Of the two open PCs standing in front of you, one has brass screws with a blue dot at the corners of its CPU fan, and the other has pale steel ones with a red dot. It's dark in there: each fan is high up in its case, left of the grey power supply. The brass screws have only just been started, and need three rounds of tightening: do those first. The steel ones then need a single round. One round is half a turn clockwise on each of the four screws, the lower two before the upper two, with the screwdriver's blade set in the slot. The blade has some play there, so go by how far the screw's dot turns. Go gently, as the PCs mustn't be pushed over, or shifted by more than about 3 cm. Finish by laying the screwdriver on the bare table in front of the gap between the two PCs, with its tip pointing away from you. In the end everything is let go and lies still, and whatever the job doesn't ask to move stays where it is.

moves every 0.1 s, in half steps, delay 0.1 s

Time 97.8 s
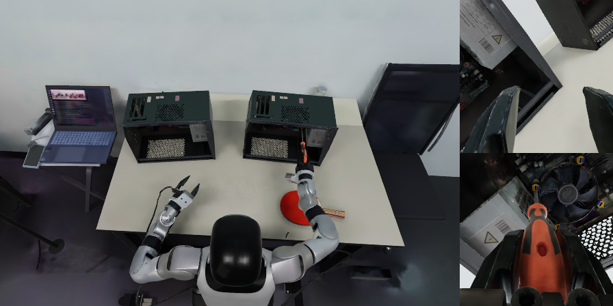C556 R580722402510502599419442509022e578708312 L470731374554501584569557456044e436724293

hold
hold
R500500502
R500500504
hold
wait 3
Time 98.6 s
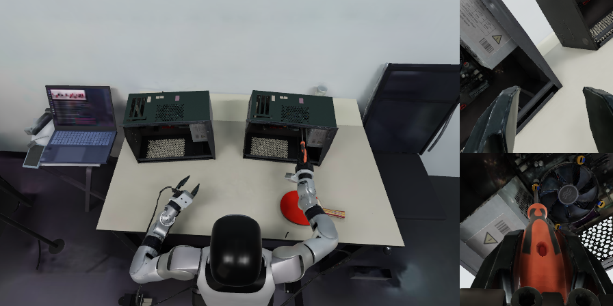C556 R580722402510502599419442509022e578708313 L470731374554501584569557456044e436724293

R500502502
R500502504
hold
hold
hold
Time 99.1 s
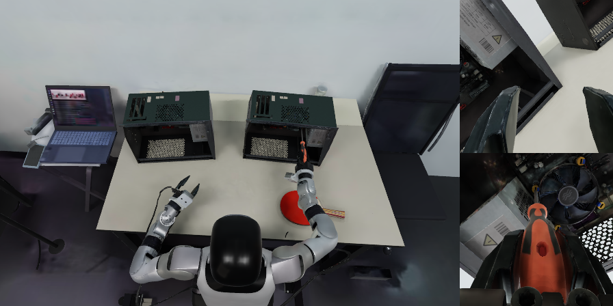C556 R580722403510502599419442509022e578709313 L470731374554501584569557456044e436724293

hold
R500500502
R500500504
hold
hold
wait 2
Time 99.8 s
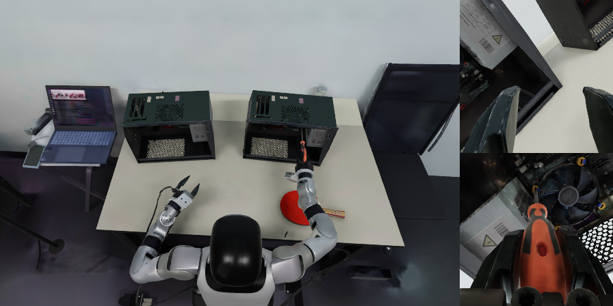C556 R580722403510502599419442509022e577709314 L470731374554501584569557456044e436724293

R500498500503500514490
R500498500504500526490
R504496500506500550490
R504496498507500566490
R504496498508500576490
R502496498508500578490
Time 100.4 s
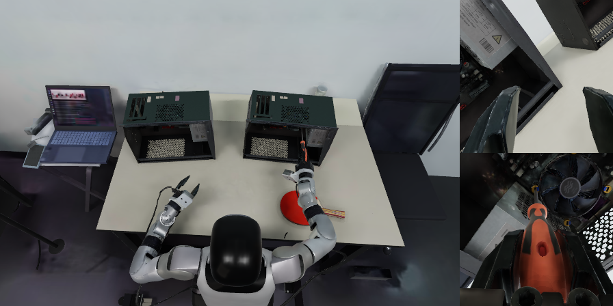C556 R580722403510501599445417507022e577711313 L470731374554501584569557456044e436724293

R504496498508498578490
R504496498508498580490
R504496498508498580490
R504498498508500578490
R504498498508500578490
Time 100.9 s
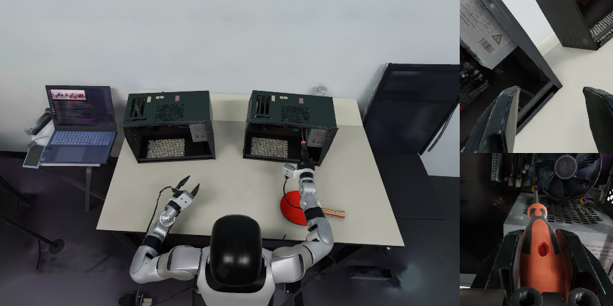C556 R580722403511502599500400502022e576714312 L470731374554501584569557456044e436724293

R506498498508500578490
R508498497508500578490
R508500497506500578490
R506500498506500578490
R506500498508500578490
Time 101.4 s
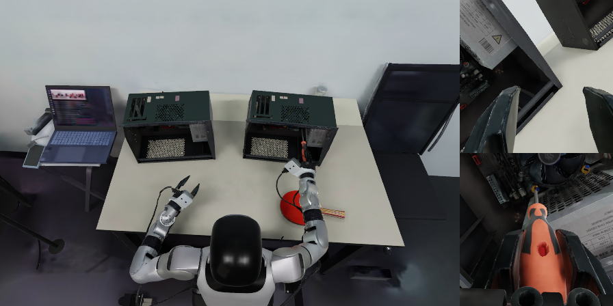C556 R580722403511502599556417496022e573718312 L470731374554501584569557456044e436724293

R506502498508500578490
R506502498508500578490
R504502496506498576490
R504502496506498576490
R502502498508500576490
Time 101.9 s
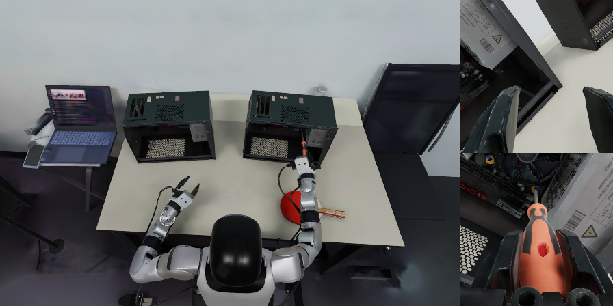C556 R580722403511503599592462491022e569722312 L470731374554501584569557456044e436724293

R500504496508500576490
R500504496508500576490
R500502496506498576490
R500502496506498576490
R498504498508498576490
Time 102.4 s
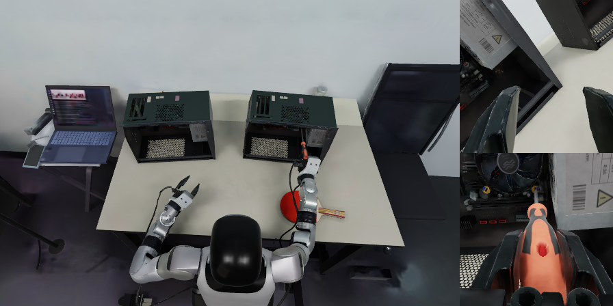C556 R580722403511503599597521489022e565725313 L470731374554501584569557456044e436724293

R496502498508498576490
R496502498508498576490
R496502498505498562490
R496500498504498548490
R496500498502498524490
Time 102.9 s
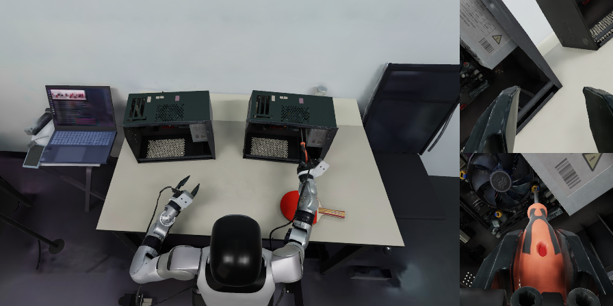C556 R580722403510504599574567490022e561726315 L470731374554501584569557456044e436724293

R496500498503498510490
R494500498
R496500498
R496500498
R496500498
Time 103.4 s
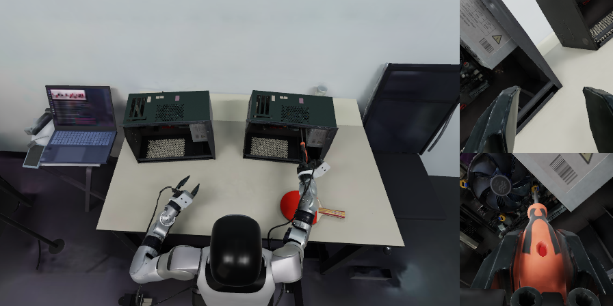C556 R580722403510503599570571491022e561726315 L470731374554501584569557456044e436724293

R496500498
R496498498
R496498500
hold
hold
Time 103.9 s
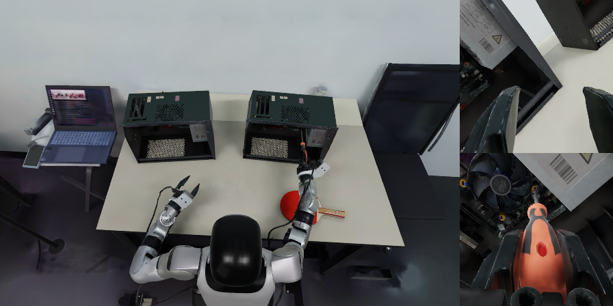C556 R580722403510503599570570491022e561727314 L470731374554501584569557456044e436724293

R498498496499500486490
R499498492498500472490
R499496488497500466490
R497492488498500470490
R493482489498500448490
R489480491496500422490
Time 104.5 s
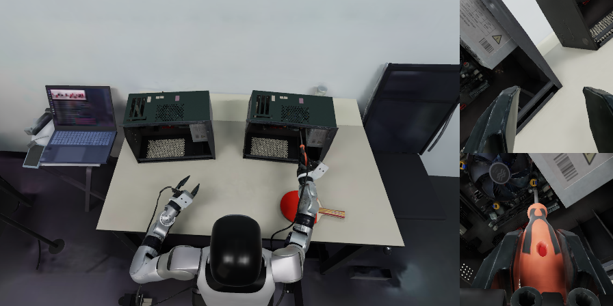C556 R579723400510505599584552489022e563727312 L470731374554501584569557456044e436724293

R481472493494500400490
R474466498493498392490
R468460499493498386490
R464458499493500382490
R462456499490500380490
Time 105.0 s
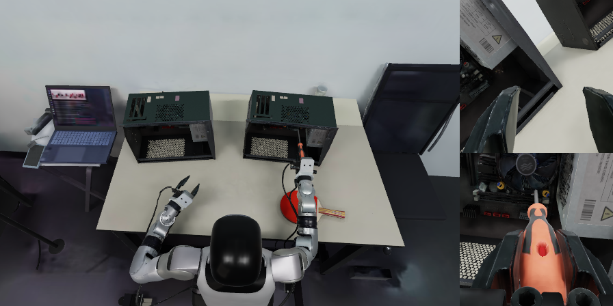C556 R574718399510504599596473491022e569724309 L470731374554501584569557456044e436724293

R460454501490500378490
R462450503492500378490
R466452505492502378490
R472456506492504378490
R476458506492504380490
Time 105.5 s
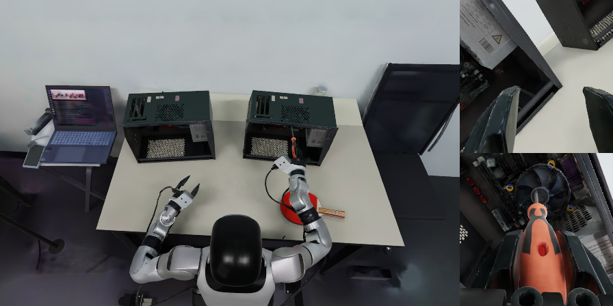C556 R565709400509503600535406500022e576712312 L470731374554501584569557456044e436724293

R485466507493504384490
R489468509495504388490
R497476510495504392490
R507478509498504398490
R511484511501504434490
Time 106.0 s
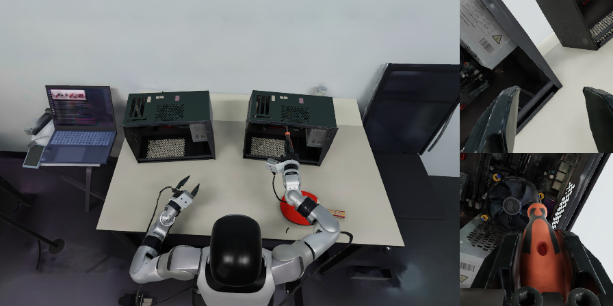C556 R560705401507504600453412506022e578700317 L470731374554501584569557456044e436724293

R513484513504504470490
R513480511506506494490
R509472509508504499490
R507470507510504499490
R509468507510504499490
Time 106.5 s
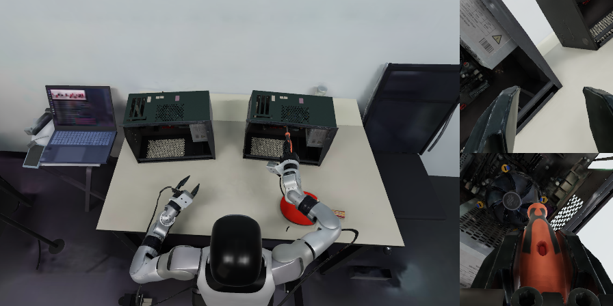C556 R561707402507506600442419509022e578698318 L470731374554501584569557456044e436724293

R508468505510504499490
R510466505510504499490
R508474503508502501490
R504482504
R502490502
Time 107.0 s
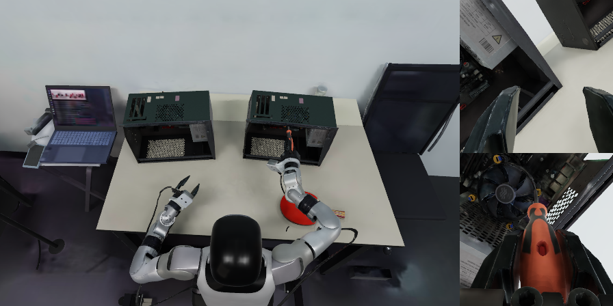C556 R562703403509502600442419507022e578698318 L470731374554501584569557456044e436724293

hold
hold
hold
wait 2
R502500502500502506490
R504500504501502512490
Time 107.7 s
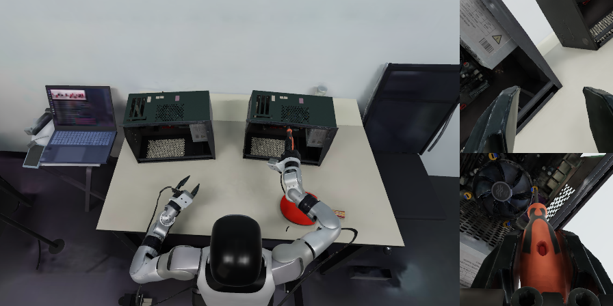C556 R562703403508501600442418506022e578698318 L470731374554501584569557456044e436724293

R504502504501502510490
R504504502498500506490
R502508500
R500510500
R504508498
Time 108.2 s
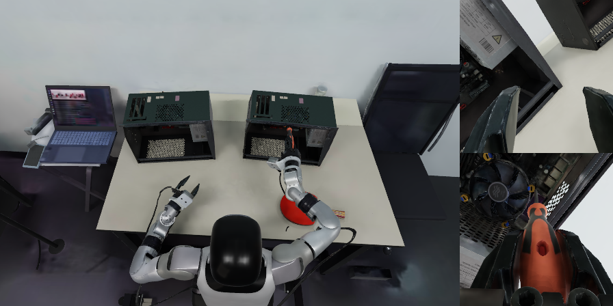C556 R562702404508501600446416505022e577698318 L470731374554501584569557456044e436724293

R504508498
R502506500
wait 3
R500502502
R500502504
hold
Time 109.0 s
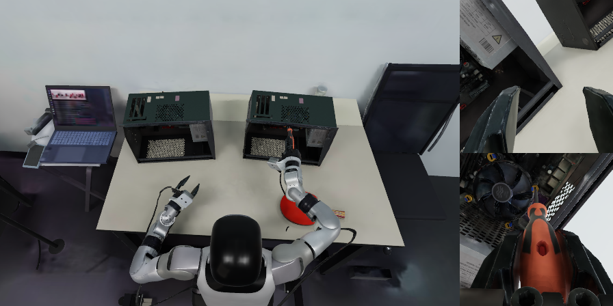C556 R563703404509502600446416506022e577698318 L470731374554501584569557456044e436724293

hold
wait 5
R500498502
R500498504
R500498504
R500496502
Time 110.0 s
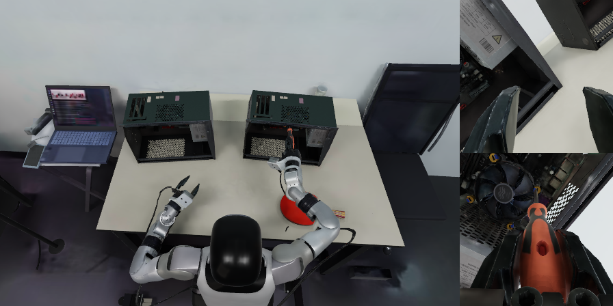C556 R563703404509502600446416506022e577698318 L470731374554501584569557456044e436724293

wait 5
R500498496
R499498492
R499498490
R503498488
R504502494
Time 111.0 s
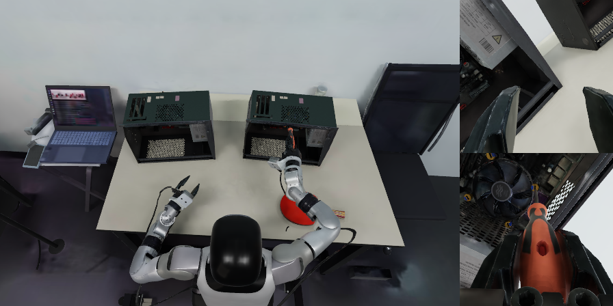C556 R563702404509501600447416506022e577698318 L470731374554501584569557456044e436724293

R504504502
R506506504
R502506502
hold
hold
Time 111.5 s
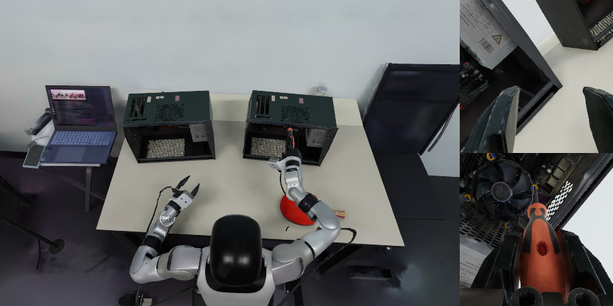C556 R563702404509502600447416506022e577698318 L470731374554501584569557456044e436724293

hold
R500502500
R500502502
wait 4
R500500504
R500500506
R500500504
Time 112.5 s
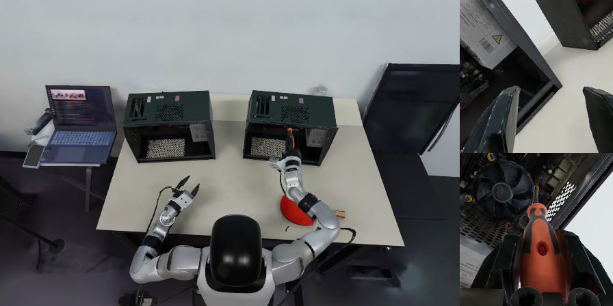C556 R563703405509502600446416506022e577698318 L470731374554501584569557456044e436724293

hold
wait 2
R500500502
R500500504
hold
hold
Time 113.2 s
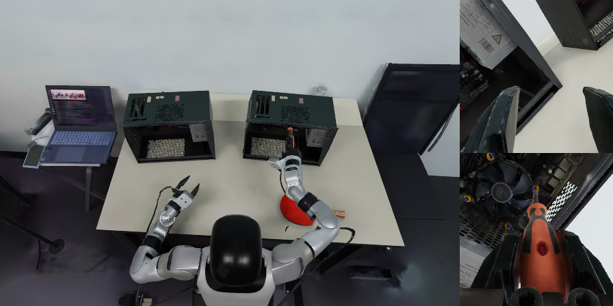C556 R563703405509502600446416506022e577698319 L470731374554501584569557456044e436724293

hold
hold
R500500500501500514490
R500500500502500528490
R504496500506502554490
R508496499508502570490
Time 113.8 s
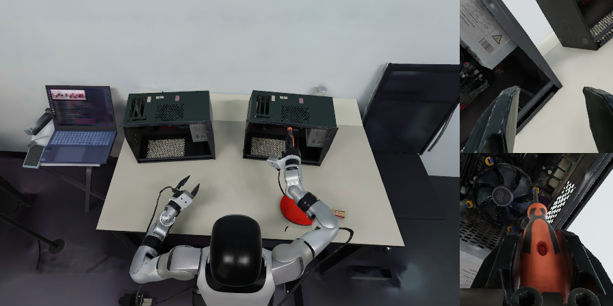C556 R563703405509502600459409505022e576700319 L470731374554501584569557456044e436724293

R510496497508502580490
R510496497507502582490
R510496497507502582490
R512496497507502582490
R512498497507502582490
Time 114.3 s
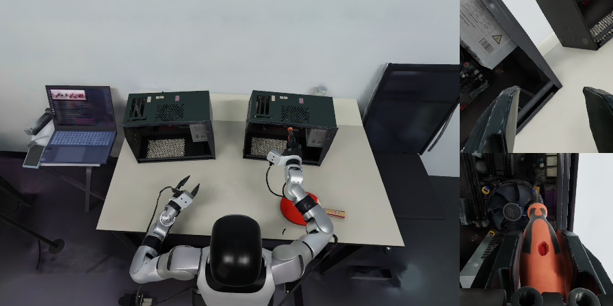C556 R563703406509501600518402500022e574707319 L470731374554501584569557456044e436724293

R510498497507502582490
R510498497508502580490
R512500497508502580490
R510498495508500580490
R510498495508500580490
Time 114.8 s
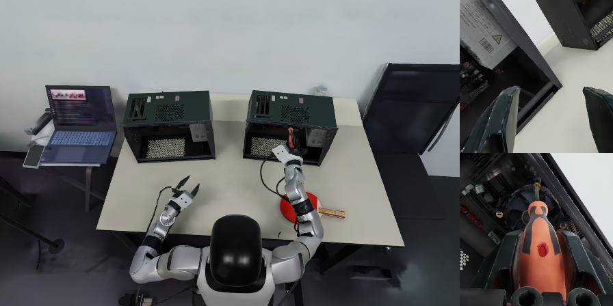C556 R563703406511503599572431494022e569715319 L470731374554501584569557456044e436724293

R508498497508500580490
R508496497508502580490
R508496495510502577490
R508496495510502577490
R506496496510502575490
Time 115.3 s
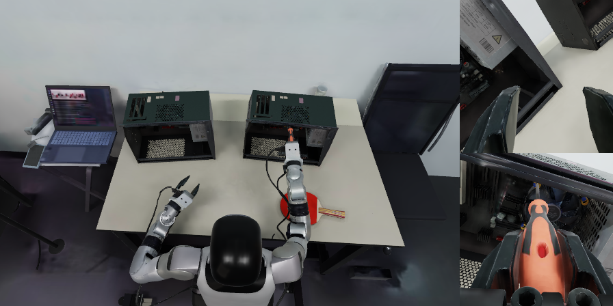C556 R563704406510504599599487491022e561721320 L470731374554501584569557456044e436724293

R508496495510502575490
R506494496510502575490
R506494496510502577490
R504494496510502575490
R504496496510502575490
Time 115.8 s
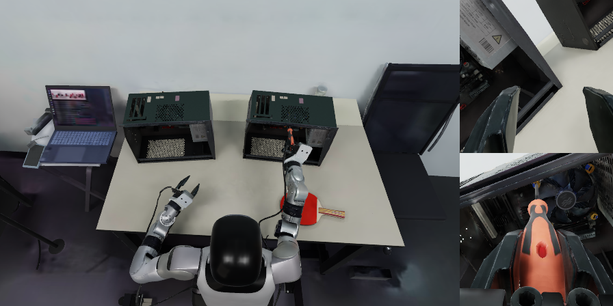C556 R563703405508504600588547491022e552723322 L470731374554501584569557456044e436724293

R504496498508502576490
R504496498508502576490
R504496496507502562490
R504496496506504548490
R504494496504504524490
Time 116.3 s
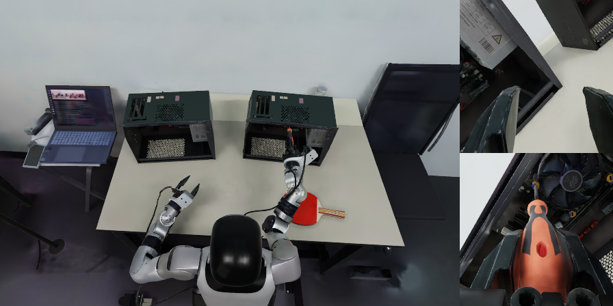C556 R563703405507504600551586493022e544723324 L470731374554501584569557456044e436724293

R504494498503504508490
R504494498
R502494498
R502494498
R502492498
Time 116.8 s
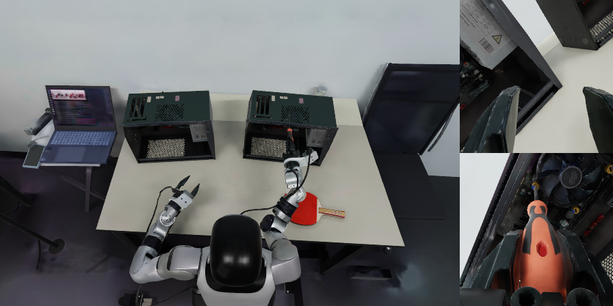C556 R563703405507503600546589494022e542723325 L470731374554501584569557456044e436724293

R504494498
R504496498
R504496498
hold
hold
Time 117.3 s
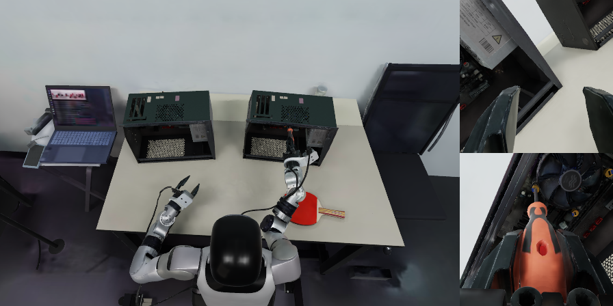C556 R564702405509503600547588493022e543723324 L470731374554501584569557456044e436724293

hold
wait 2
R497500492499498486490
R497500486498498472490
R495500484497498468490
R483494487500494472490
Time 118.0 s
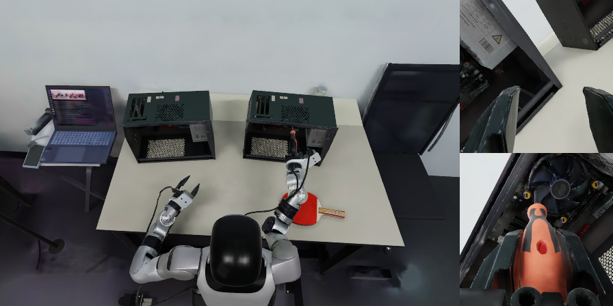C556 R567704402514506599556582487022e545724323 L470731374554501584569557456044e436724293

R471486492498490446490
R477484494496490420490
R480486498492490398490
R478490500489490393490
R486494499487490387490
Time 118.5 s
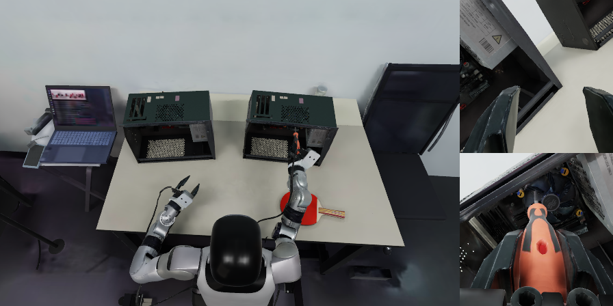C556 R567702400514503599593535486022e555725319 L470731374554501584569557456044e436724293

R492498499485492385490
R500498498485494383490
R506498498486494381490
R514500499486496379490
R518500501486498379490
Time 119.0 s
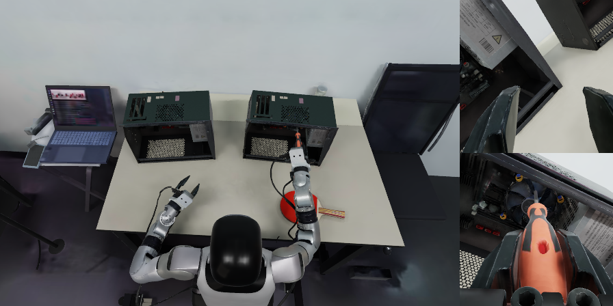C556 R569702399511502599582444492022e572718313 L470731374554501584569557456044e436724293

R526504502486500379490
R530500502488502379490
R530494504490502380490
R533492505490502380490
R535490507491504384490
